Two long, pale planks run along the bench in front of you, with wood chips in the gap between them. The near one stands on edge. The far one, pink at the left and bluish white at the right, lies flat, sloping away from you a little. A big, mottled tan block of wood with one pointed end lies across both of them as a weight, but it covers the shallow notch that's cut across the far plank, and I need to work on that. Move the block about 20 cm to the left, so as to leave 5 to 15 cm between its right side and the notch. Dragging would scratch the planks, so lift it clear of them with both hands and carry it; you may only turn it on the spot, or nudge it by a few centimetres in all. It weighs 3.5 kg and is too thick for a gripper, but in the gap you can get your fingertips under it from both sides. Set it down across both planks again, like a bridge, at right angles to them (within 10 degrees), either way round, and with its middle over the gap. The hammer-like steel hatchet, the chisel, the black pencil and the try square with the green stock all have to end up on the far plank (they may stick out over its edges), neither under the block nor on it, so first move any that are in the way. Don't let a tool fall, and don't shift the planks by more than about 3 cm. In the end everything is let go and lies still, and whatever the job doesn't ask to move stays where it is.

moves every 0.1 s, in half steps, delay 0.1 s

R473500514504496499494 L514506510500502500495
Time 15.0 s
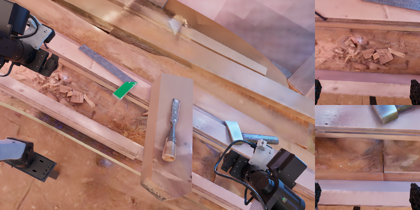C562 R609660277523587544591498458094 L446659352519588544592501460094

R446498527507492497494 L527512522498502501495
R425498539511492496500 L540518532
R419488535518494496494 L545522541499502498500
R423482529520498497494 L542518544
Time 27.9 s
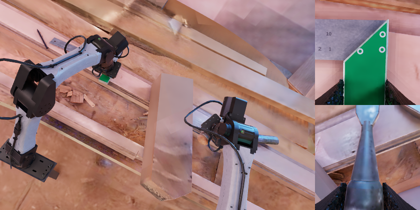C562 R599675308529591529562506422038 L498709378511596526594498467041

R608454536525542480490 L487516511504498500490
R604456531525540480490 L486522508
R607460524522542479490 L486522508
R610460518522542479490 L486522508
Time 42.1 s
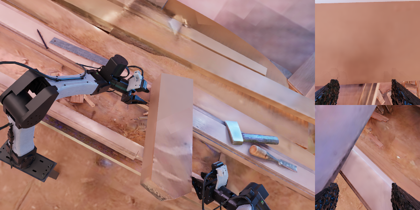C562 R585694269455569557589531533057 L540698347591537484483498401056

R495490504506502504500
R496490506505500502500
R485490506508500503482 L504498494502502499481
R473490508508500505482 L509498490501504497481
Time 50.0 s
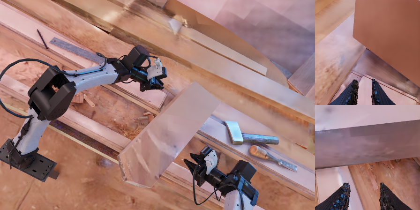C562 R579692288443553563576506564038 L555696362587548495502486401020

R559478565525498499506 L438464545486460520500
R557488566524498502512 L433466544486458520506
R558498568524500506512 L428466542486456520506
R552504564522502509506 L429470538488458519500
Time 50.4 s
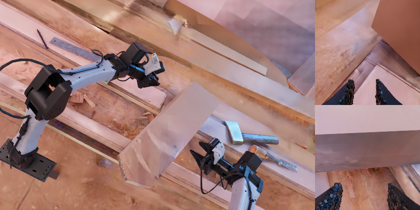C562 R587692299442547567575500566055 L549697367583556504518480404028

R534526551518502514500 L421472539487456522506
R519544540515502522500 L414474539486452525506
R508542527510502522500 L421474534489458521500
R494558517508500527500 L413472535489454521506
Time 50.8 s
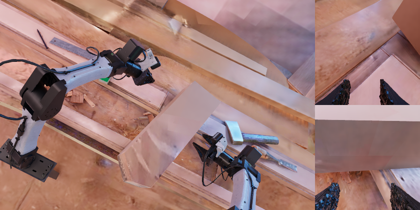C562 R591699306440538570576499565055 L542698371575565513536476410034

R483560517511498528500 L404470534488450524506
R472566511512496532500 L391468535486444526510
R465568503513494534500 L384468533487442528507
R477538500511496524500 L376468530487440528509
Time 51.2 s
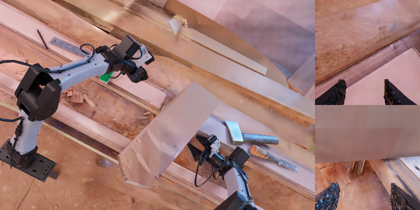C562 R587711307435528571575506566055 L533698375565573522555475420045

R491510504510498515500 L372468525488440530506
R500490504507498508500 L366468519490440531510
R498494501503498507500 L363466516490438531507
R494500496499498509500 L358466509491438533510
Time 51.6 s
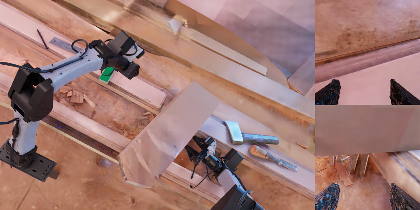C562 R587712308434523572575505566055 L520697378549582530575479437057

R494502496499498509500 L359466506493440533507
R493502494497498510500 L383468501495452526500
R493504494497500510500 L399488500495462526505
R493506492495500510500 L416504498494468524505
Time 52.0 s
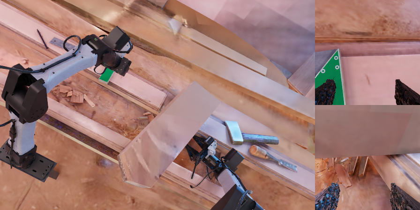C562 R587711309434522572575504567055 L508697379533588534588485454066

R493506492495498510500 L426506498493474522500
R497502493497500508500 L431510498493476522500
R500498494496500506500 L434516499493478522500
R502496495497500503500 L436518501493480522500
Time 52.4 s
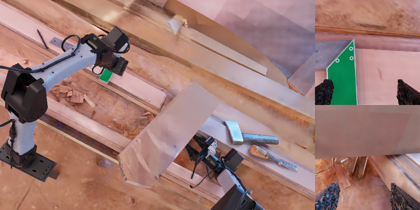C562 R587711309435522572575504566055 L504698379527590534591488460068

R505496496 L441522501493480522500
R507492497496502501500 L442526500491482522500
R507492497 L446524499493484520500
R507494495 L449518500492486518500
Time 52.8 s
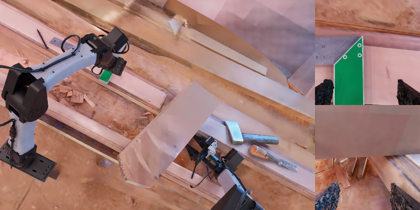C562 R587711309435522572575503566055 L502700379522591534593491463068

R507494495 L451512499496486517500
R507494495 L457508495495490515500
R507494497 L462506491496492512500
R507494497 L468504489495494510500
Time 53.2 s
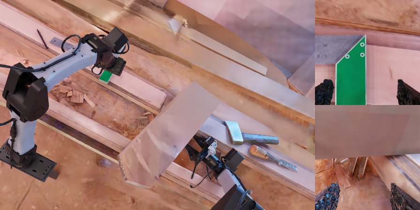C562 R587711309434522572575504566055 L502700379522592534593491464068

R505494496 L468504489495494510500
R503496497 L466504489495494510500
R503496497 L466504489495494510500
R503494497 L466504489495494510500
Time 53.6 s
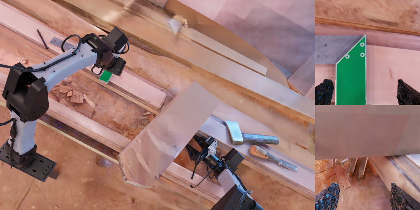C562 R587711309434522572575504566055 L502700379522592534593491464068

R505496496 L466504489495494510500
R505496496 L466504489495494510500
R505496496 L468504489497494510500
R503496497 L471502492497494510500
R503496497 L474500495498494507500
R503494497 L479500495500494506500
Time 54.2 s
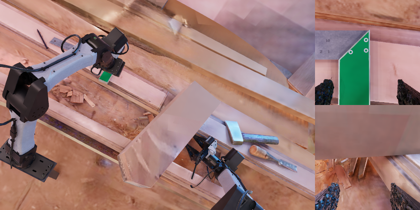C562 R587711309434522572575504567055 L500701378519593532593493465068

R505496496 L481498496501496504500
R506496498 L482498498501496504500
R504494499 L484498497
R504494499 L484496497
R506494498 L484496497
R506494498 L484496497
R506494498 L484496497
R503496497 L484496497
R505496496 L484496497
R505496496 L484496497
R505496496 L484494497
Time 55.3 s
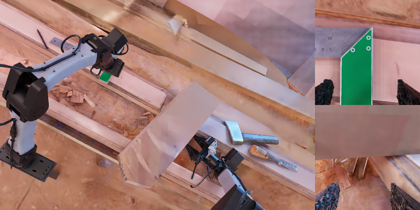C562 R587711309434522572575504567055 L499702378518593532594494465068

R503496497 L489492498
R503496497 L493490498
R504494499 L497492499
R504494499 L497496499
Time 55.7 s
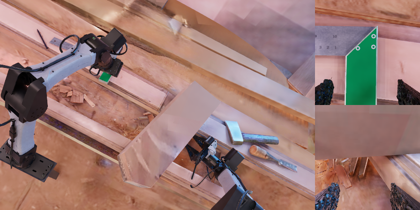C562 R587711309434522572574505567055 L498701378517593533594495466068

R504494499 L497496499
R504494499 L497516499497498503500
R504494499 L497532499493498505500
R504494499 L497544499490498508500
R504494499 L499544498490500508500
R504494499 L500552500488500509500
R504494499 L500558500488500509500
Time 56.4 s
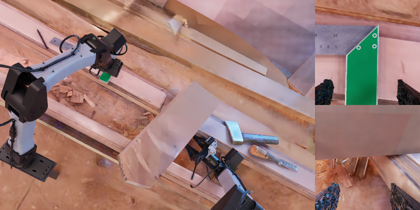C562 R587711309434522572574506567055 L498702378516593532594495467068

R504494500 L500560500488500509500
R504494500 L499556498488500509500
R504494500 L499554498488500509500
R504494500 L500548500490500508500
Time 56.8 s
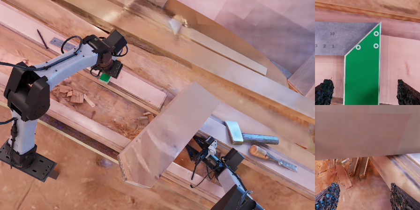C562 R587711309434522572574506567055 L498705378514594530594496467068

R504494499 L500544500490500508500
R504494499 L500530500493500505500
R504496499 L500520500495500504500
R504496499 L500520500
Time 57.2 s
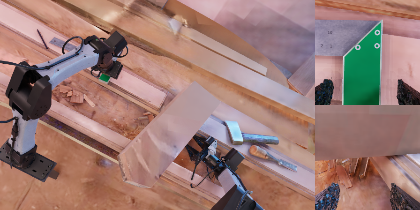C562 R587711309434522572574506567055 L498707378513595529594497467068

R504496500 L500520500
R504496500 L500520500
R504496500 L500520500
R504496499 L500520500
R504496499 L500518500
R504498499 L500518500
R504498499 L501512502
R504498499 L503506501
R504498500 L501504504
